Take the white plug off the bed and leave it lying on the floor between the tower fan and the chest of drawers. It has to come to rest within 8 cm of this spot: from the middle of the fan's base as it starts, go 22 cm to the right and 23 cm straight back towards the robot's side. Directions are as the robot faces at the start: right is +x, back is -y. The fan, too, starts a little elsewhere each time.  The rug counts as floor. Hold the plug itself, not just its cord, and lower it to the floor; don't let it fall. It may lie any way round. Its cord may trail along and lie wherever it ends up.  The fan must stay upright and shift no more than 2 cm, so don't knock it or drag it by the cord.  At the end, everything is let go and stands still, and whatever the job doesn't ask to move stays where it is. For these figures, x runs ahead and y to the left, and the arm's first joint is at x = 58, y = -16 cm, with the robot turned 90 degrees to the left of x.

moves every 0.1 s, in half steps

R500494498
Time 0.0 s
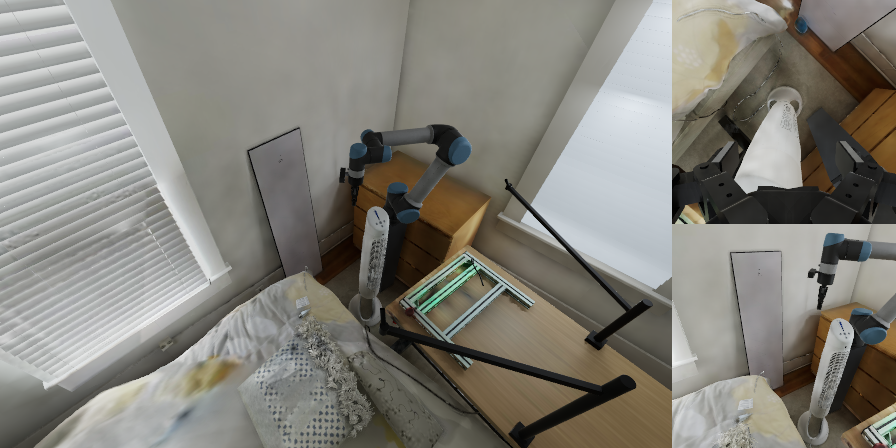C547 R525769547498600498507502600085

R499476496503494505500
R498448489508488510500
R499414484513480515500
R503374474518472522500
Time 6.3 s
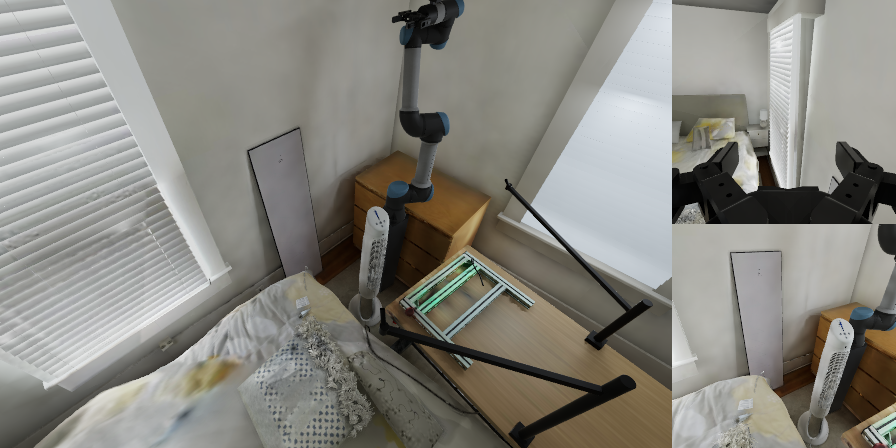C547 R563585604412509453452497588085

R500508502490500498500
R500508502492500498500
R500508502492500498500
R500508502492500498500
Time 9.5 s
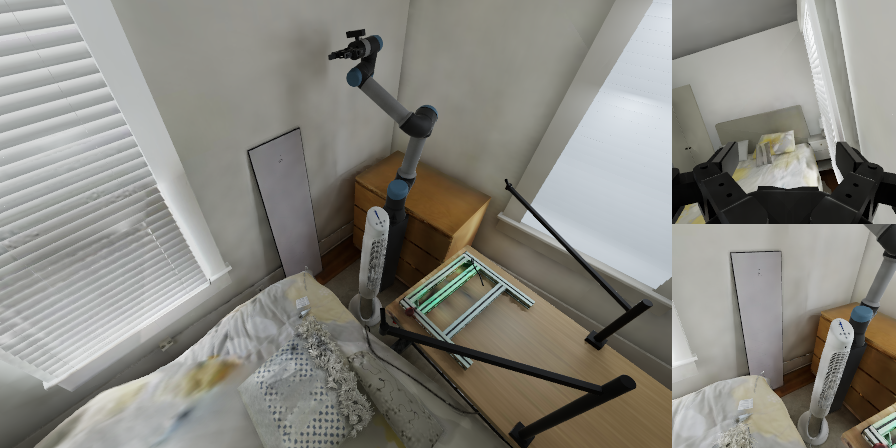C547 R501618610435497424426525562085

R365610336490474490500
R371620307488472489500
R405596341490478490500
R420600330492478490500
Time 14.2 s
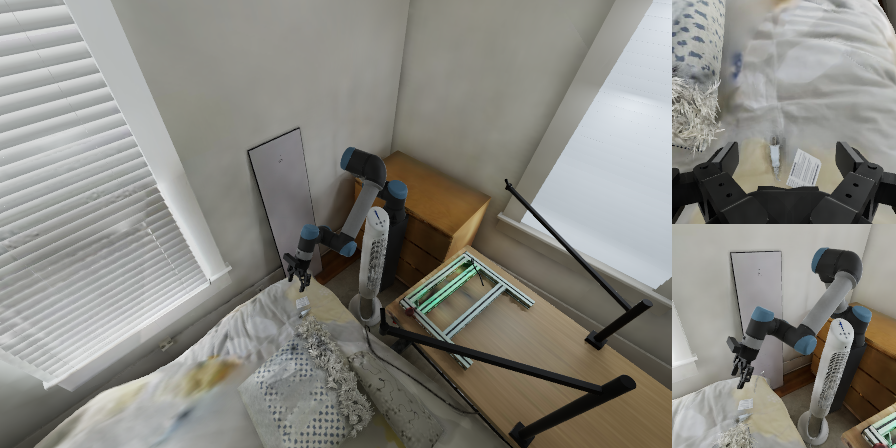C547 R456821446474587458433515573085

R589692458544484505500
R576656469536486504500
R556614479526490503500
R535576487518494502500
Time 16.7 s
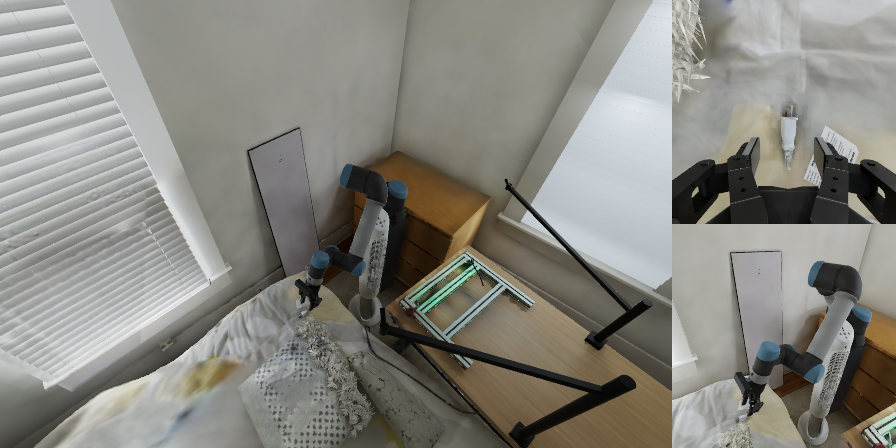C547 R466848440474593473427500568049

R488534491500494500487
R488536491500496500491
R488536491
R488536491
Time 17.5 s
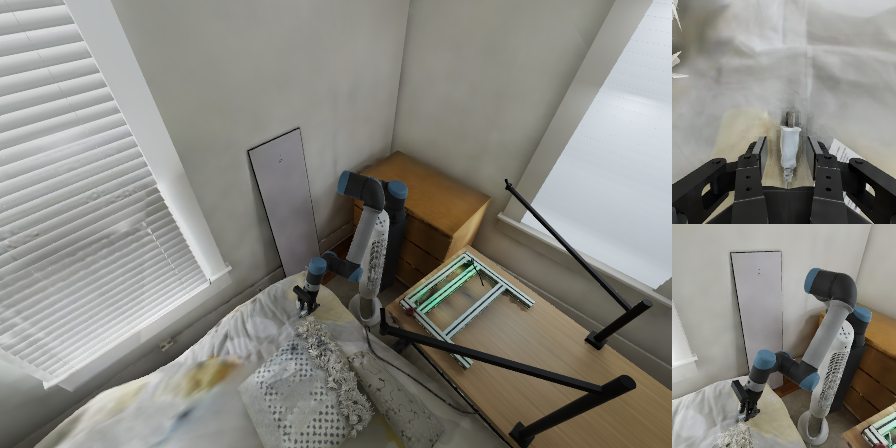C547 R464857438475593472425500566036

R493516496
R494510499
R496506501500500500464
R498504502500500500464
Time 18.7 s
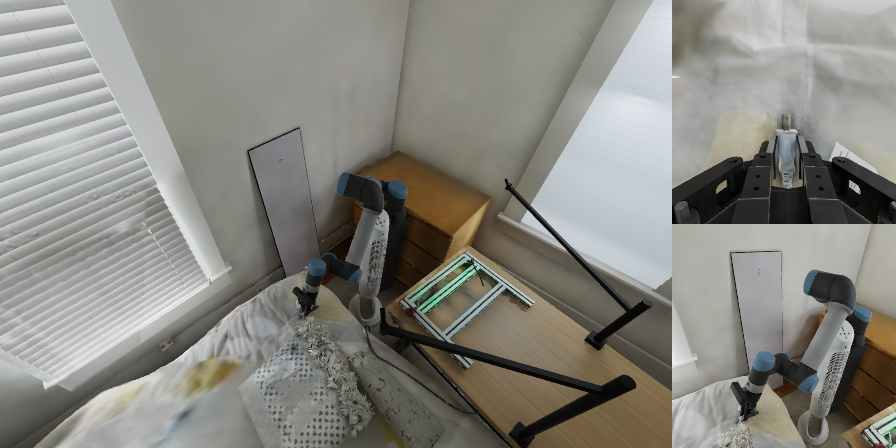C547 R463859437475593472425500567017

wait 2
R500492502
R500484502
R501472504
R503462507
R505456507
R508450510
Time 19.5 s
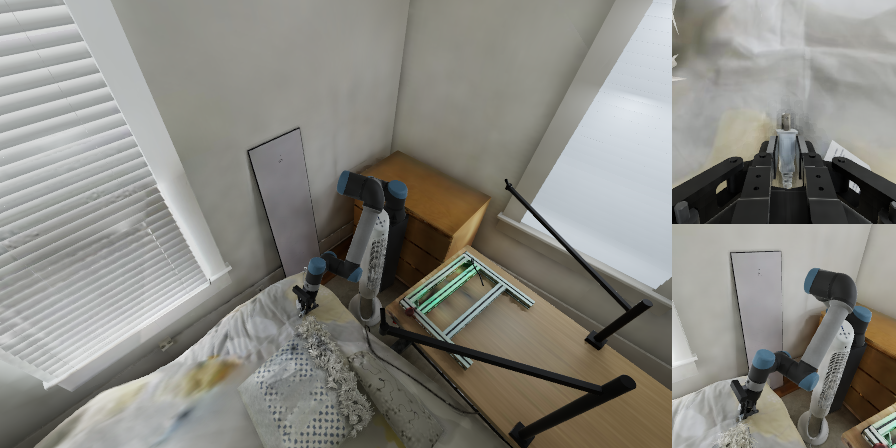C547 R463856438475593472425500566016

R510448512
R511448515
R510458510
R509468508
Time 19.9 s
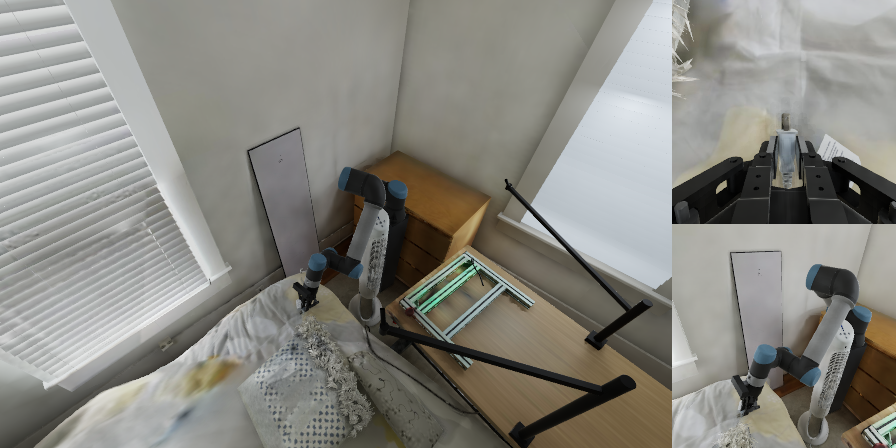C547 R464851440475593472425500566016

R505478503
R506484501
R504486499
R504488499
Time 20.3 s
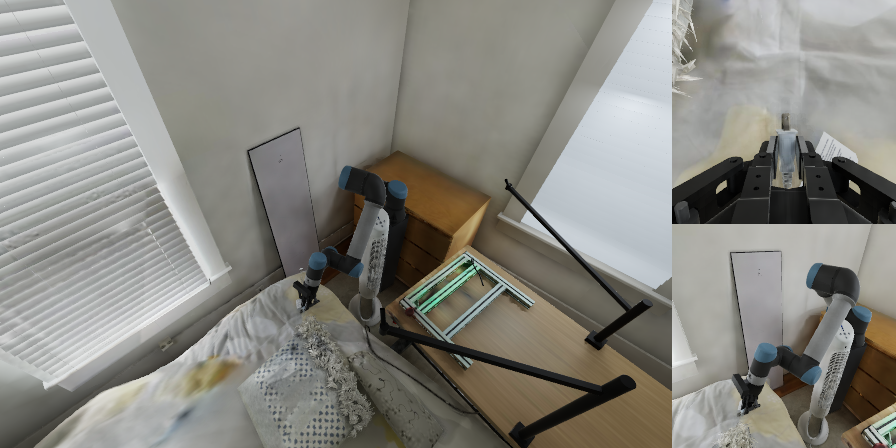C547 R464850440475593472425500566016

R504490499
R504490499
R502490498
R502490498
R502490498
R502490498
R502490498
R502490498
R502492498
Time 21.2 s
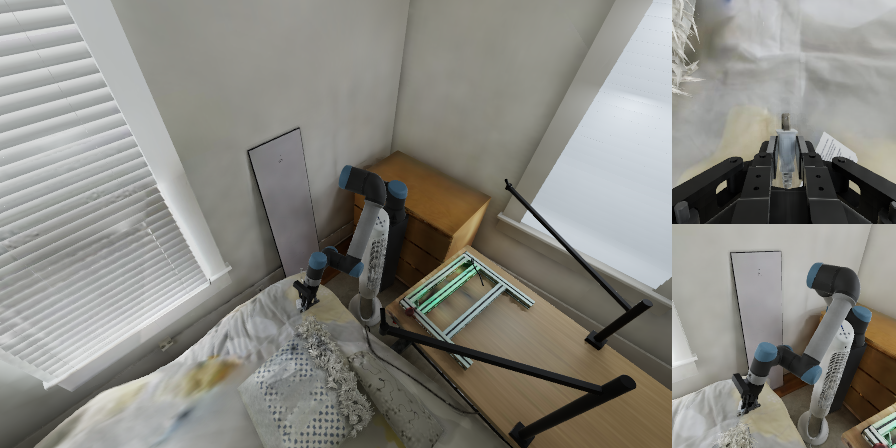C547 R464850440475593472425500566016

R502494498
hold
hold
hold
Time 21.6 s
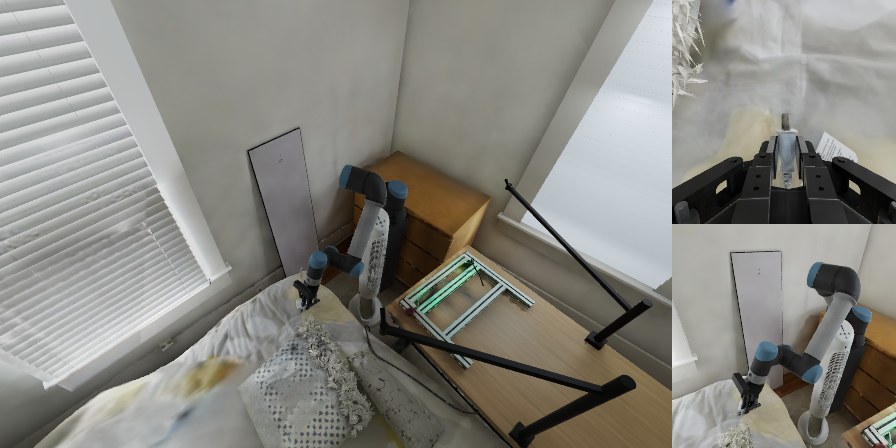C547 R465849440475593472425500566016

hold
hold
hold
hold
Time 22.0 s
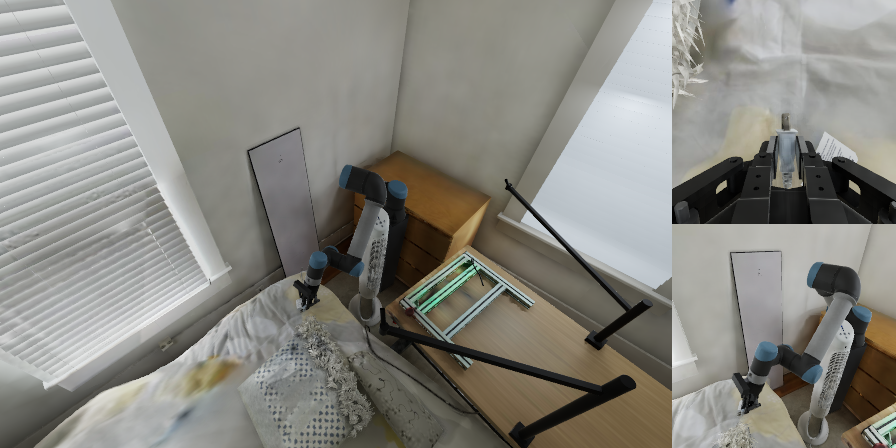C547 R465849440475593472425500566016

hold
hold
hold
hold
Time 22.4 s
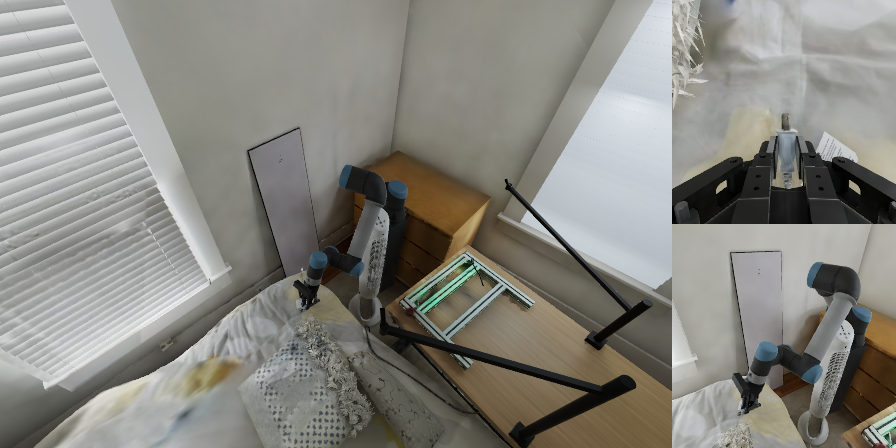C547 R465849440475593472425500566016

hold
hold
hold
hold
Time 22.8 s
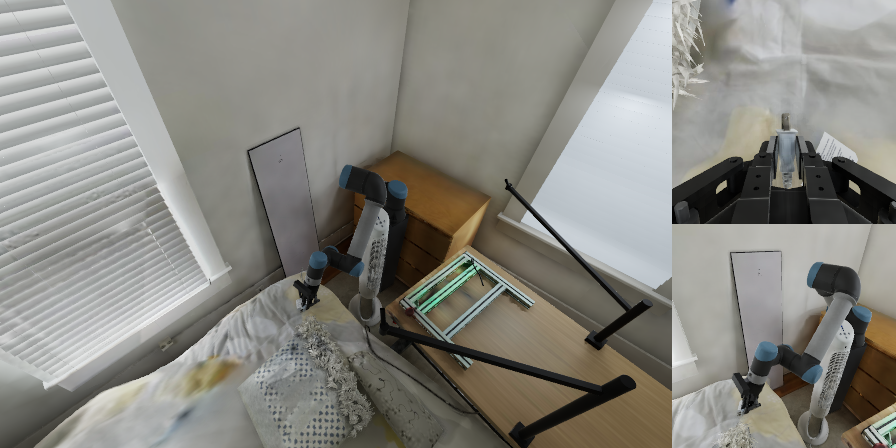C547 R465849440475593472425500566016

hold
R496502507
R490498529502496500490
R479494559504492501490
R467486595506486501490
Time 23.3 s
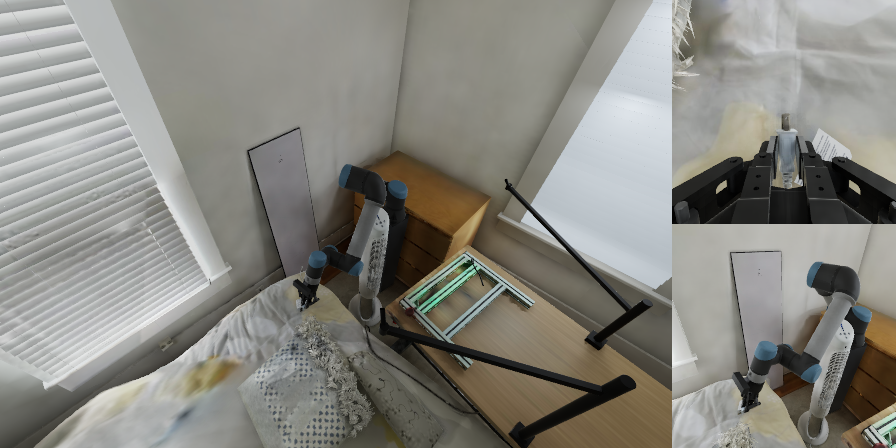C547 R464849443475593473424499565016

R457476634507480504490
R451468672509474504490
R450464706511468504490
R455460738511462504490
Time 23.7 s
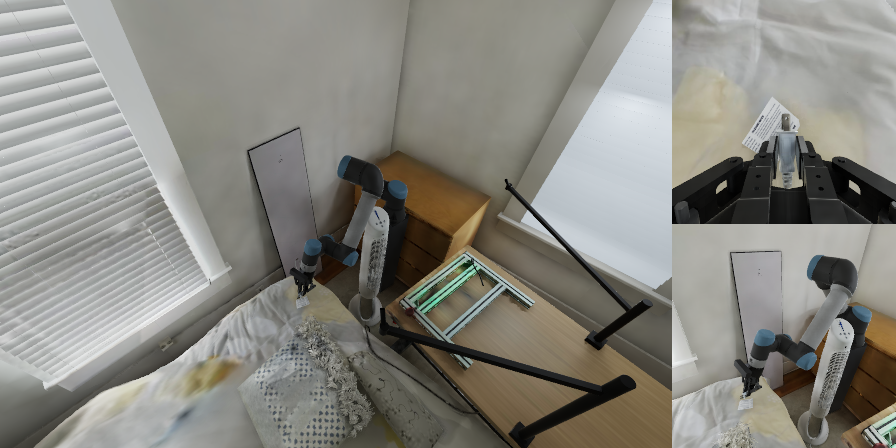C547 R459848459477594474419496559016

R465458762511458504490
R479466706510468502490
R490466719507466504490
R505468728507464504490
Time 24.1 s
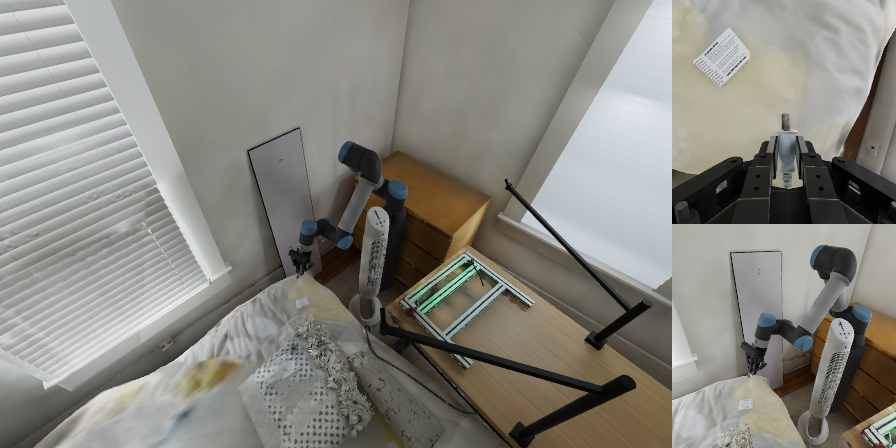C547 R454844490480595476410492544016

R520468754507460504490
R520472703505466503490
R535474710505466503490
R549476711505464505490
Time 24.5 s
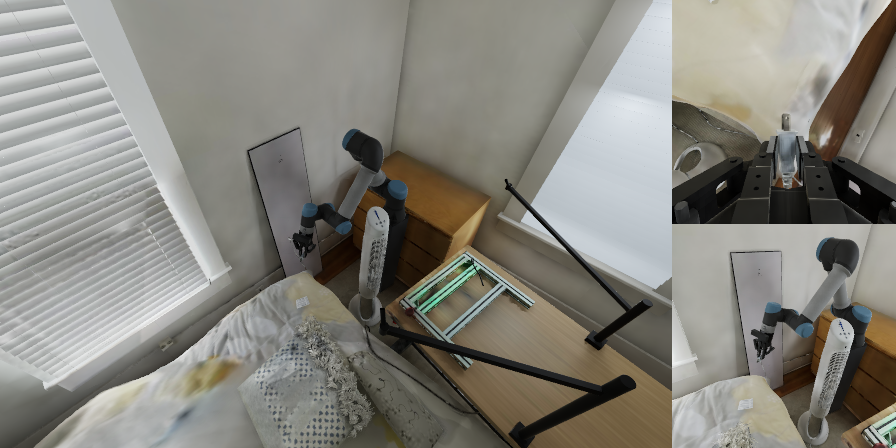C547 R457841517483595476405490529016

R564478720505462505490
R576480721503460505490
R585482708503462505490
R587486686501466506490
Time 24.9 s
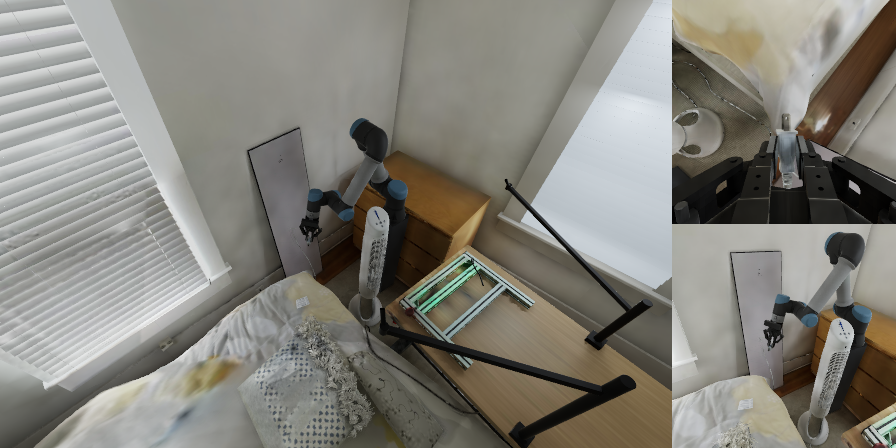C547 R465840544485596475402488513016

R583488657501470506490
R572490624499476504490
R553492589499482504490
R535494557500488502490
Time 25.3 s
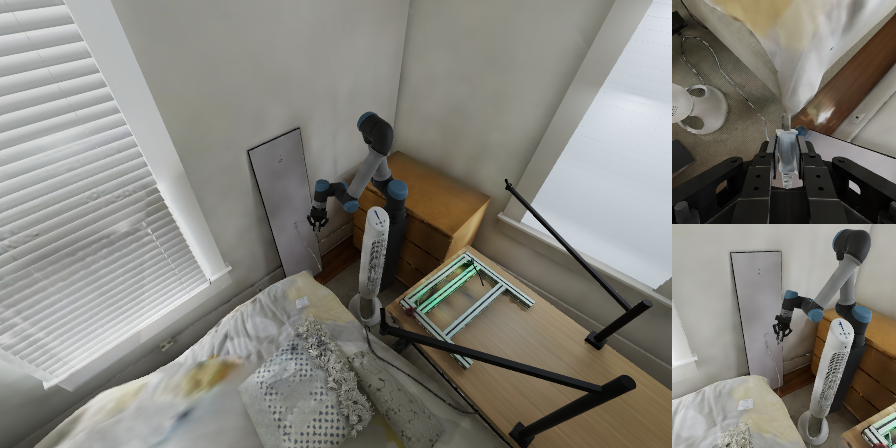C547 R473839559486596474401487503016

R520494531500494502490
R509494514
R505494507
R502494502
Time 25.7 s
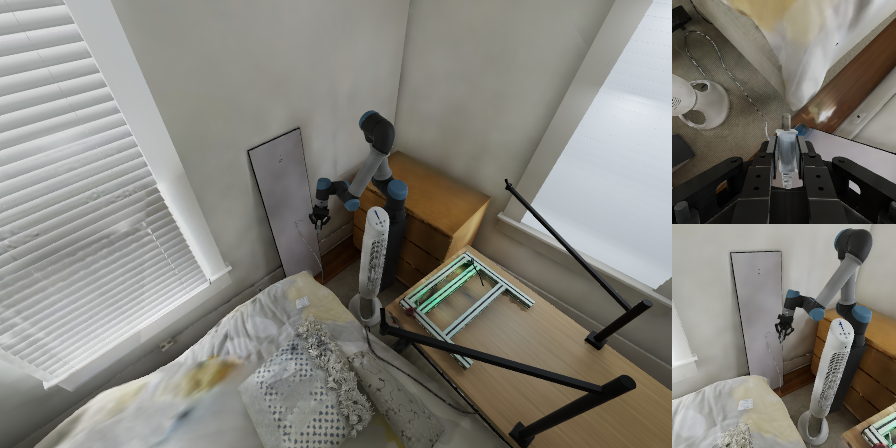C547 R475839563487596474401486501016

R500494500
R500494500
R500494500
R500494500
R500496500
hold
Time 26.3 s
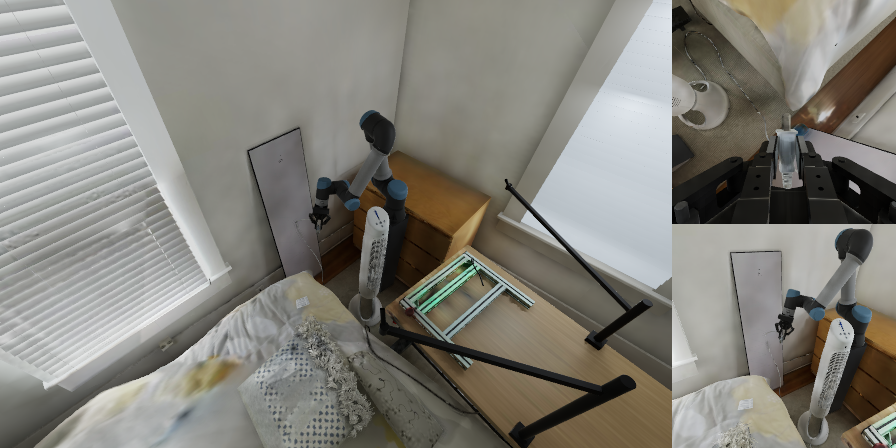C547 R476838563486595473401486501016

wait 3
R498504500
R494516501502494498490
R485534501504488499490
R477558501509482498490
R469584504511474494490
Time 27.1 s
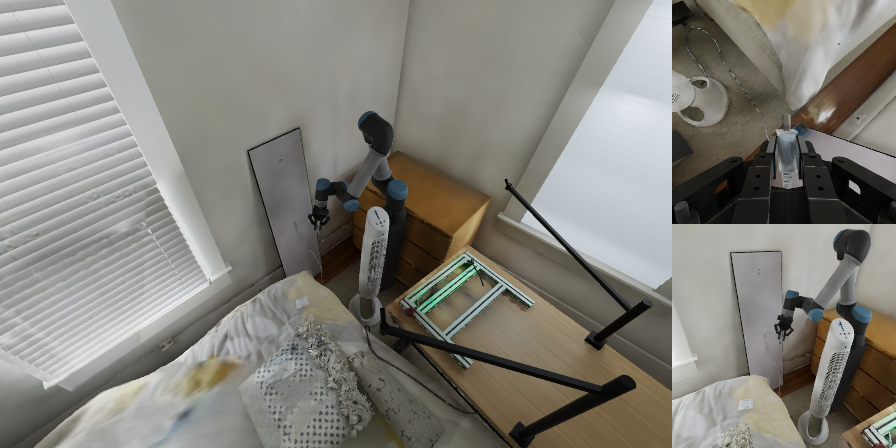C547 R474841563488596474401486497016

R460612506514468493490
R455642509516460491490
R456672515517452487490
R459700522517446485490
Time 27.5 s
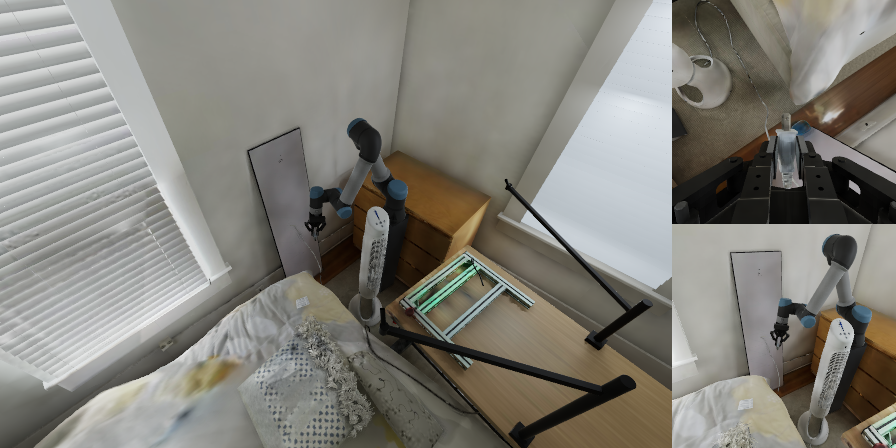C547 R469857564495598479402490480016

R467730530518440483490
R480756539516436481490
R489704534512450484490
R503722542510446482490
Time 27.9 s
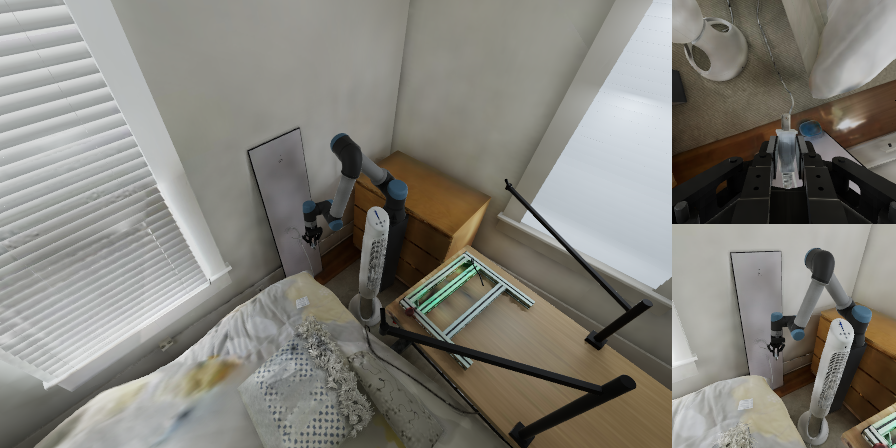C547 R466880567505599485409498459016

R520744551508442479490
R521698543508454483490
R539728555506448481490
R561754568503442476490
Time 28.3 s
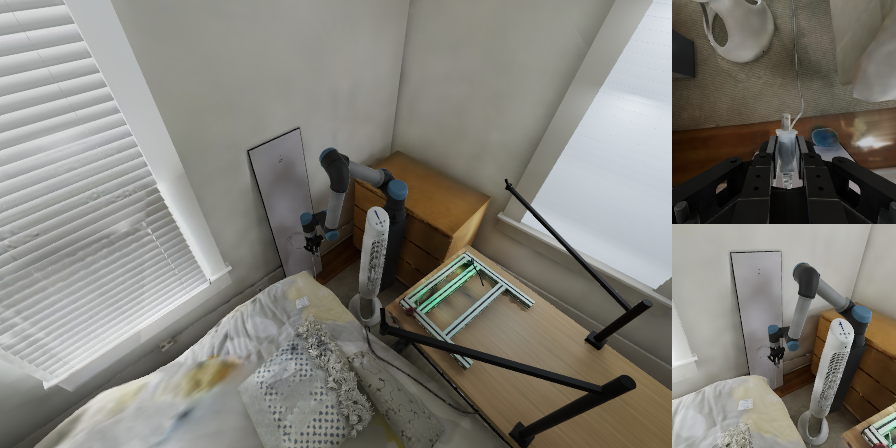C547 R468909573516598491421507438016

R555708557502454480490
R581736570499446477490
R610756581497442475490
R594708567496454479490
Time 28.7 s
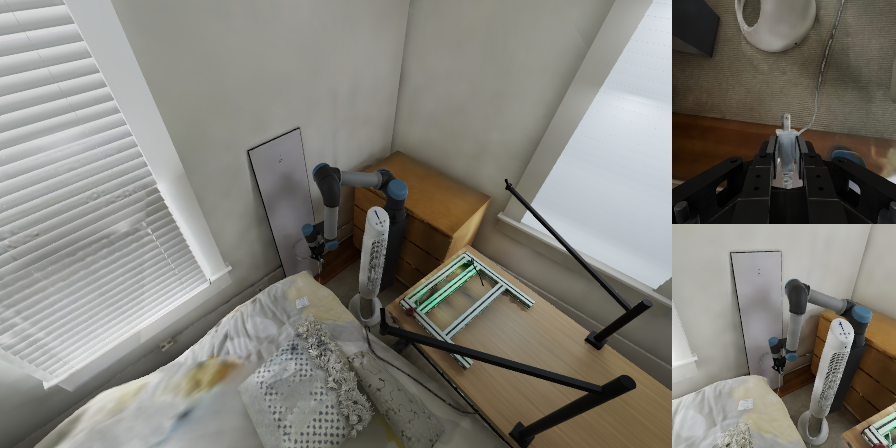C547 R475933580525597495436512425016

R624730580495448474490
R598668560496462481490
R630692573493456476490
R662712586489450473490
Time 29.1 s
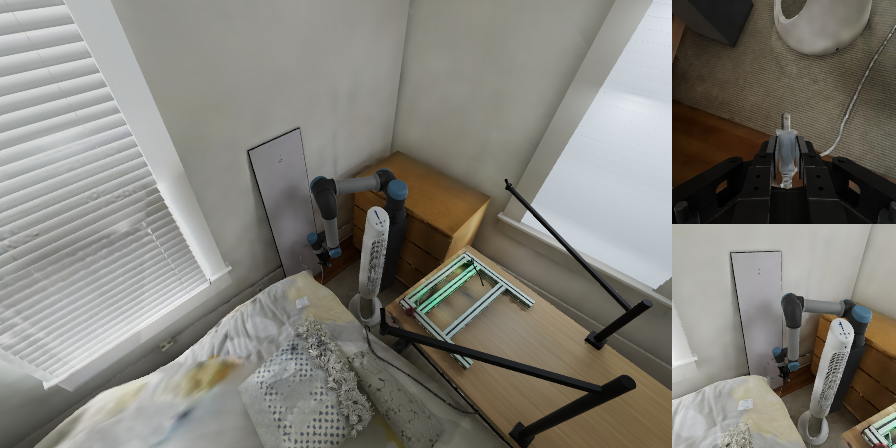C547 R488957588534594499453516413016

R638674572490460478490
R669688581487456475490
R694692588485454472490
R661652571489464477490
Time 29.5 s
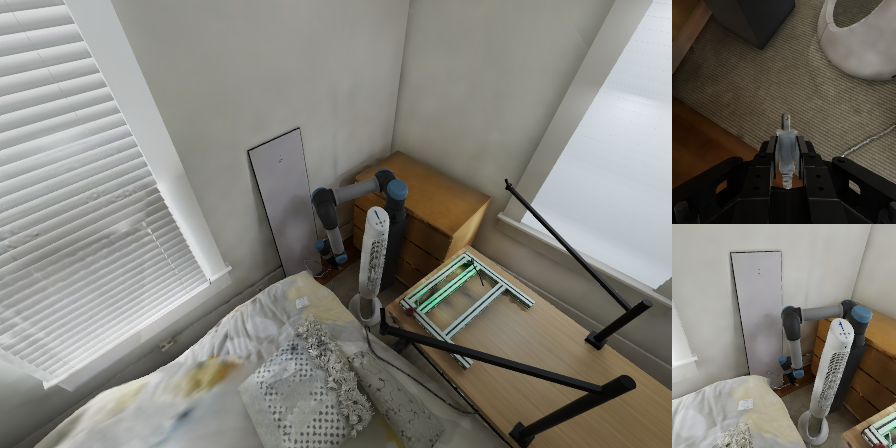C547 R506980597544590501472515405016

R684656576485460474490
R698650579483460474490
R660616563486468479490
R674614566484468478490
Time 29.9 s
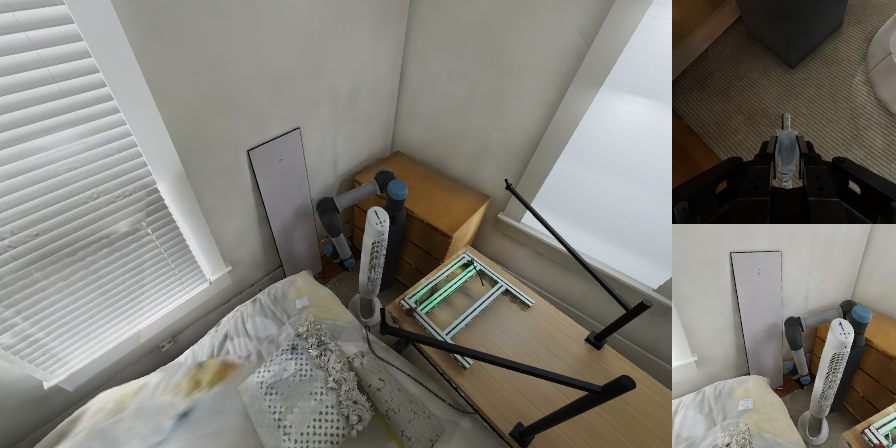C547 R529999607553585504491510401016

R678606565484470478490
R685602564484470478490
R678590558484472480490
R653574549487478483490
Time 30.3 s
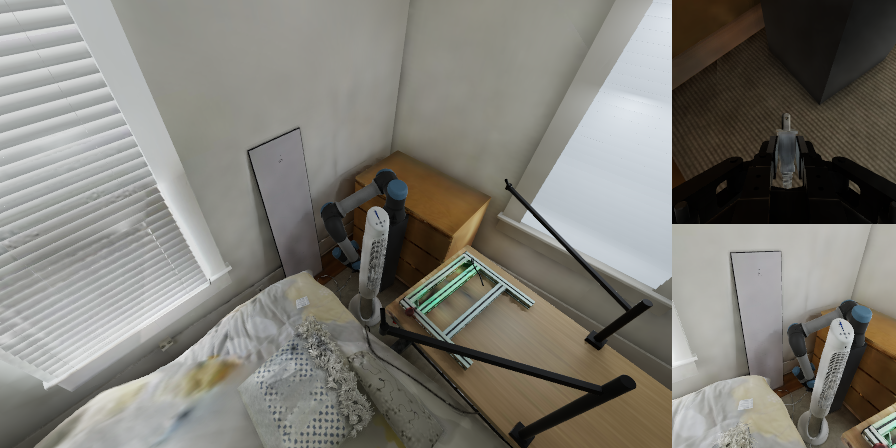C547 R549999614559580505504504400016

R617554537490484488490
R579534525493490492490
R548520516497494495490
R529512510
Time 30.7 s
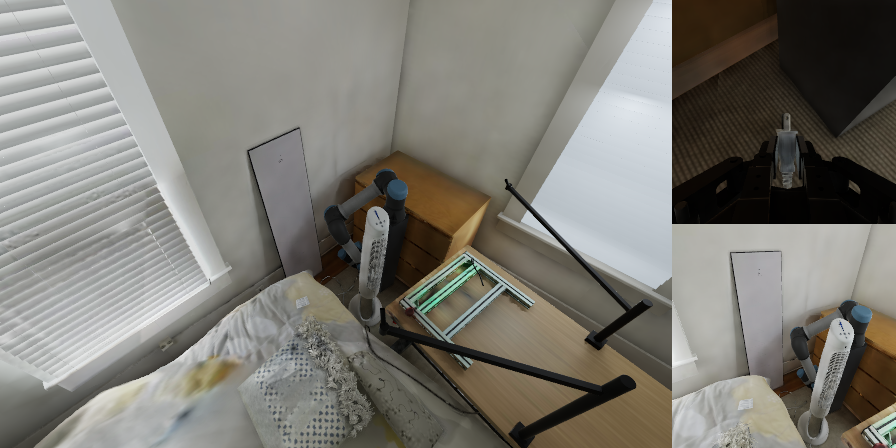C547 R560999617562578506509500400016

R517506506
R511504504
R509504504
R509504504
R508504502
R508502502
R508502502
R508502502
R508502502
R508502502
R508502502
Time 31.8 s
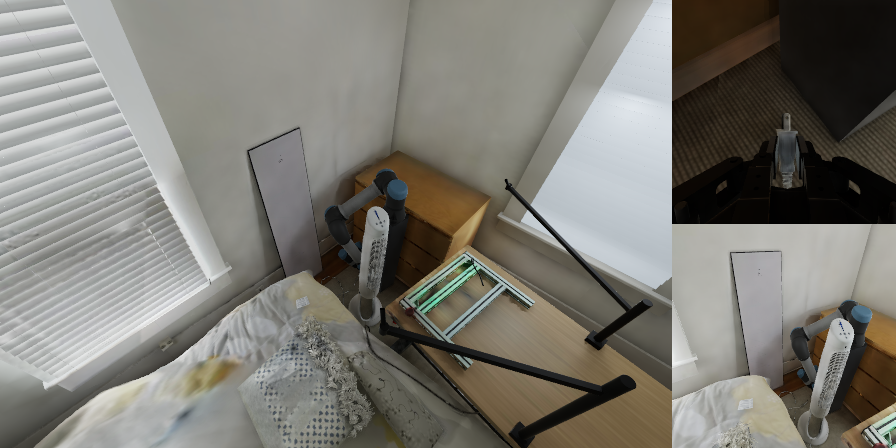C547 R561999618562578506509500400016

R506502501
R504502501
hold
hold
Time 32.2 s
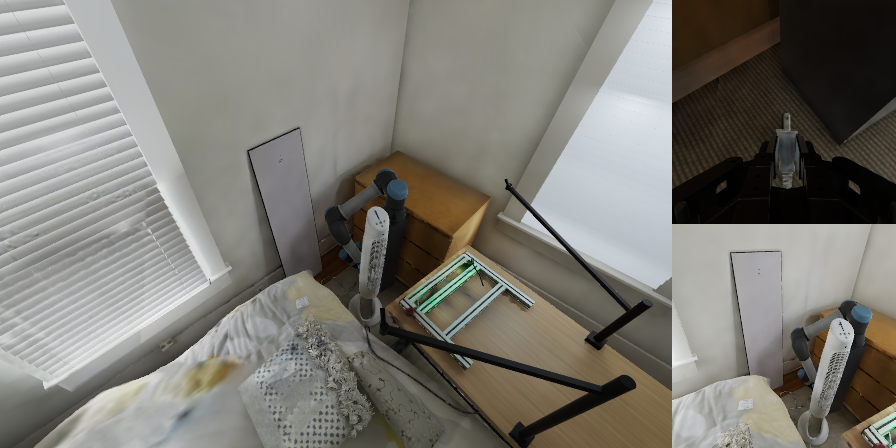C547 R562999618563578506510500400016

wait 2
R498510502
R498522502
R498522502
R500528502
R500532502
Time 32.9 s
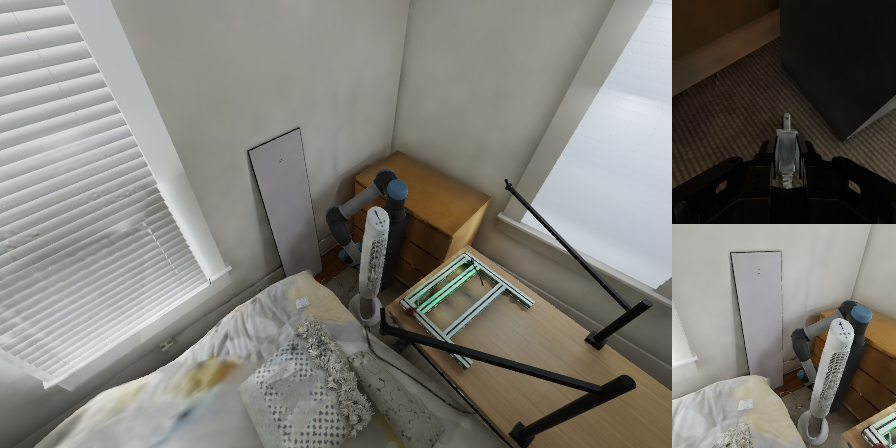C547 R562999618563578506509500400016

R500530502
R500526502
R500520502
R500514500
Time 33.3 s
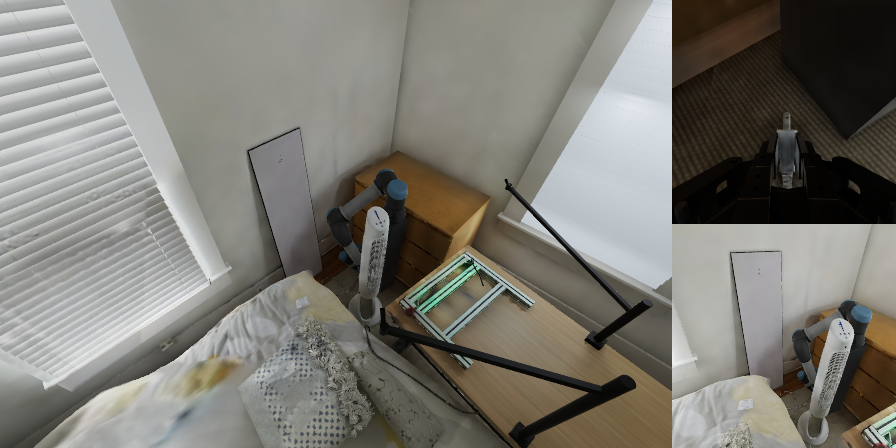C547 R562999618563578506509500400016

R498508500498500500534
R498506500498500500534
R496504499498500500534
R496502499498500500534
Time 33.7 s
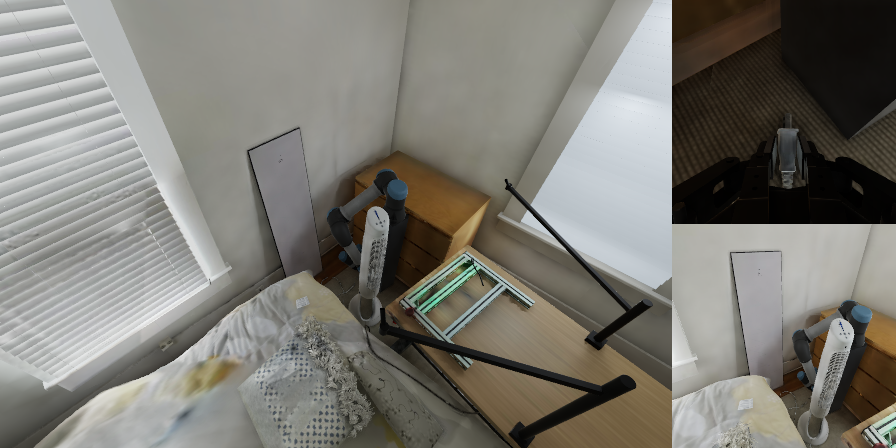C547 R562999618563577506510500400028

R496502499500500500529
R498500500500500500516
hold
hold
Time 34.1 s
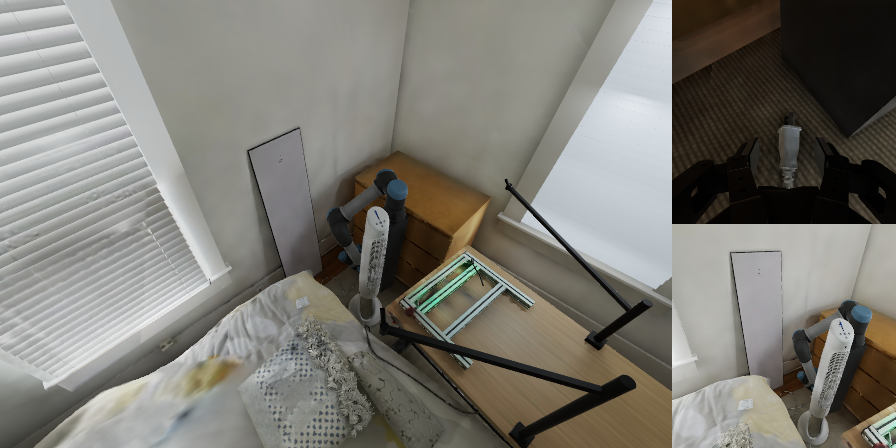C547 R562999618563577506510500400050

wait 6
R496490499
R490480500
R484470499
R480462498
R476458497
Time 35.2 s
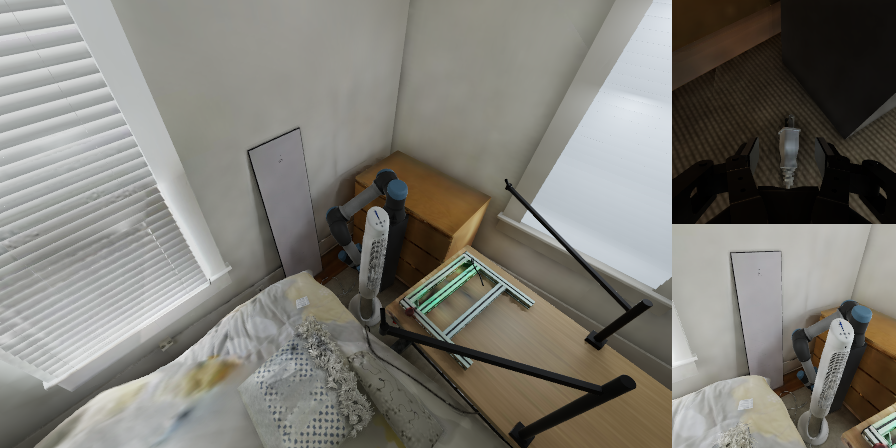C547 R561999618563577506510500400050

R474456497
R474454497
R474454499
R476460497
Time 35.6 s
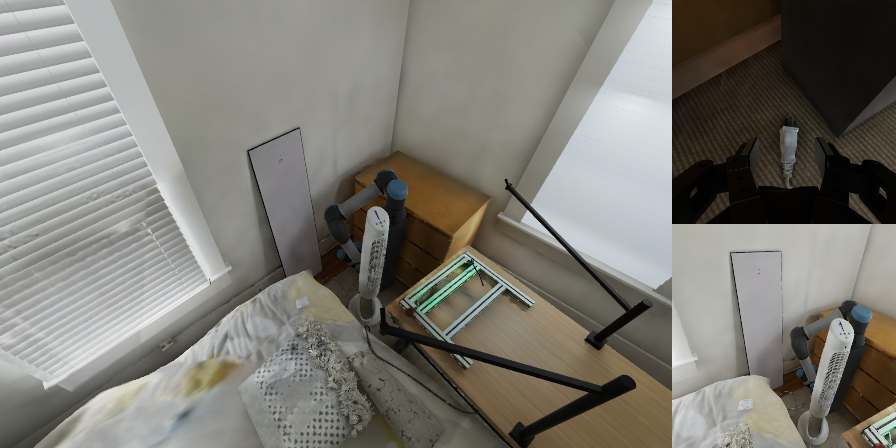C547 R559999618563577506510500400050

R476460499
R476460497
R474458497
R474456497
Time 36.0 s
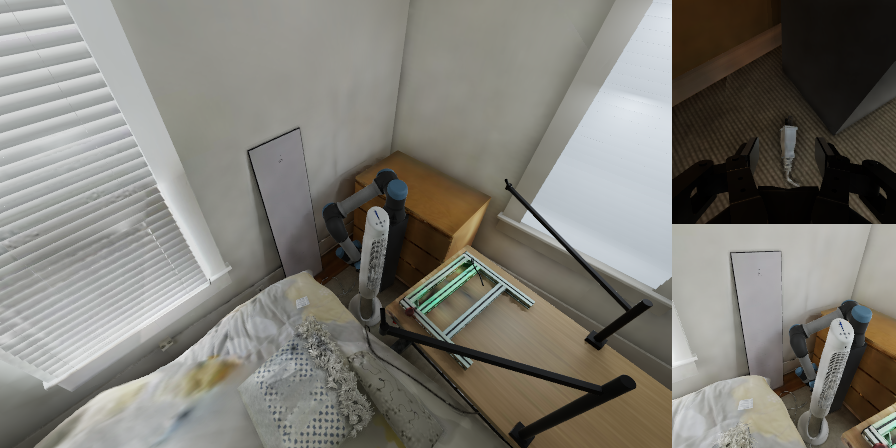C547 R556999618563577506510500400050

R472454496
R472454498
R474456499
R480468498
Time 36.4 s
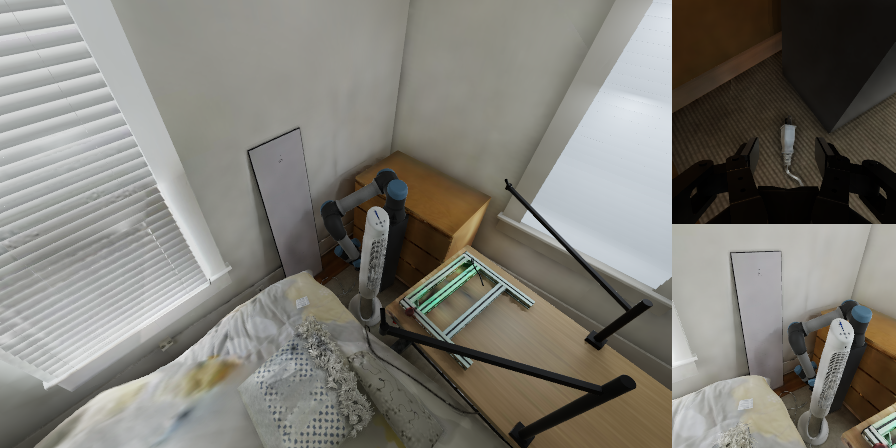C547 R554999618563577506510500400050

R484478499
R488488499
R490494500
R492496498
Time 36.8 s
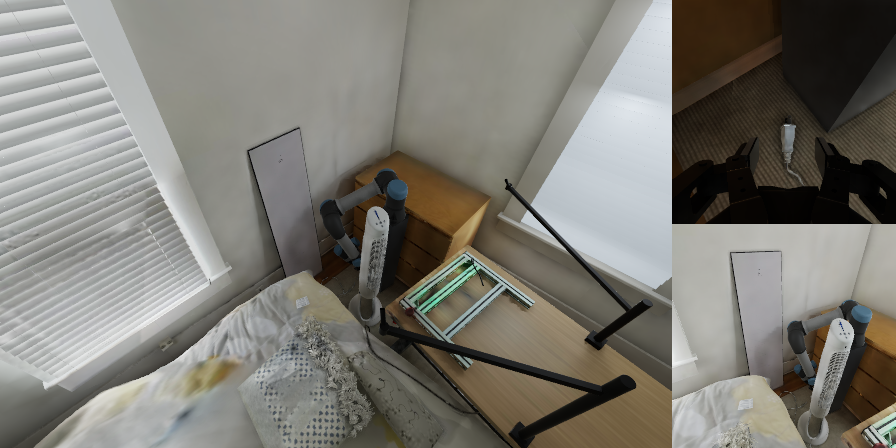C547 R553999617563577506510500400050

R494498499
R494498499
R494498499
R494498499
R494498499
R494498499
R496500499
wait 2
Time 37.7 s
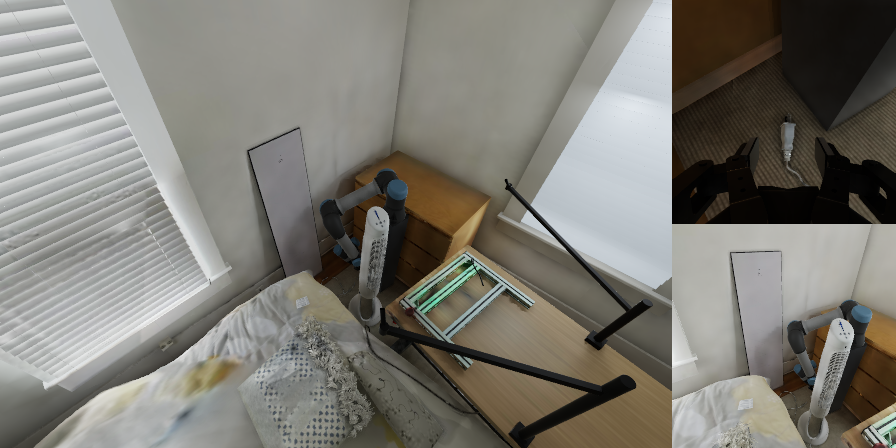C547 R552999617563577506510500400050

hold
hold
hold
hold
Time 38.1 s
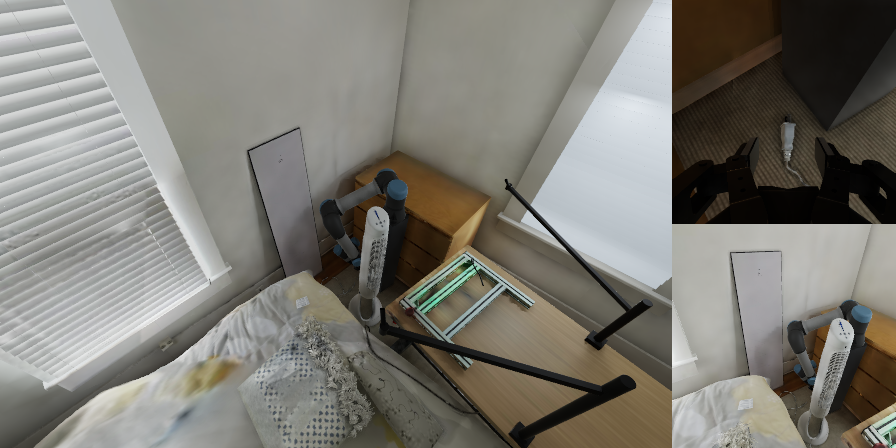C547 R552999617563577506510500400050

hold
hold
hold
hold
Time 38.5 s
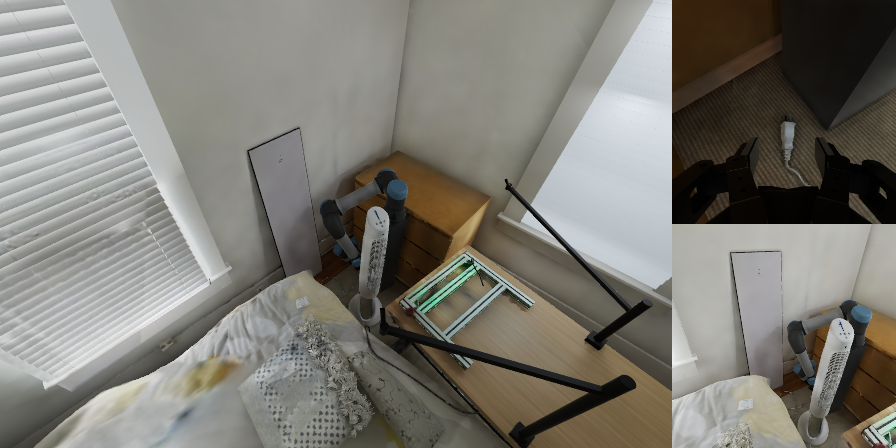C547 R552999617563577506510500400050

hold
hold
hold
hold
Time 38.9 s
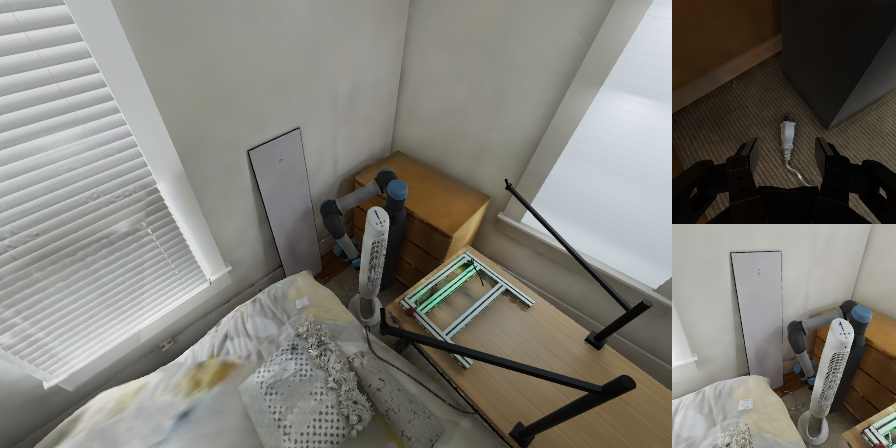C547 R552999617563578506510500400050

done
